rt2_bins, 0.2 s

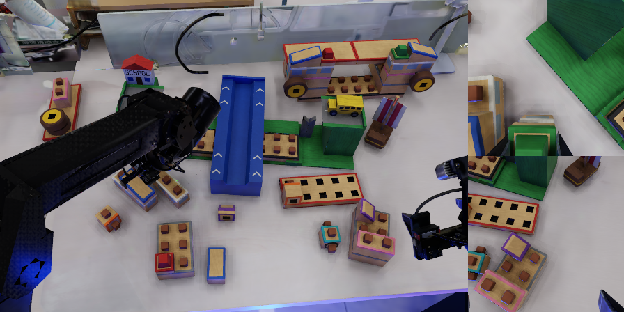R 258 -313 177, 68 17 -71, 25 -97 0, 85. L 421 138 65, 37 35 -86, 69 -72 0, 31. Camera -2 0 710, 56 -2 -83, -2 -100 1

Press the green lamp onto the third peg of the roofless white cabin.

0 128 128 128 128 128 128 3 128 128 128 128 128 129 255
